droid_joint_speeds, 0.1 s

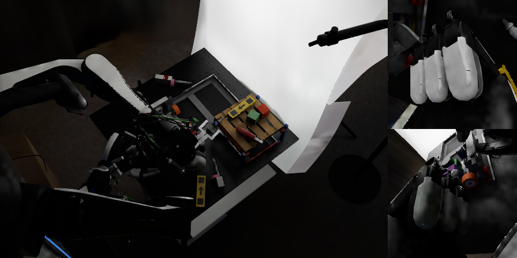R joints -64 -104 40 -149 -92 -38, 289 -50 77, 74 -39 -55, -56 -81 -17, 87, tips 32 127 72, 34 14 80, 23 74 6, 39 72 -7, 54 70 -20. L joints 13 -125 93 20 80 111, 401 -46 69, 7 94 -34, 0 -34 -94, 26, tips 36 -99 74, 36 -48 76, 19 -74 13, 34 -73 -1, 48 -73 -14. Camera 27 -540 1142, 33 39 -86, 76 -65 0

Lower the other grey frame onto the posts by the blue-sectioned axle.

[0.00, 0.00, 0.00, 0.00, 0.00, 0.00, 0.03, 0.000, 0.000, 0.000, 0.000, 0.000, 0.000, 0.000, 0.000, 0.000, 0.000, 0.000, 0.000, 0.000, 0.000, 0.000, 0.01, -0.10, 0.10, 0.01, -0.01, 0.02, 0.61, 0.000, 0.000, 0.000, 0.000, 0.000, 0.000, 0.000, 0.000, 0.000, 0.000, 0.000, 0.000, 0.000, 0.000, 0.000]
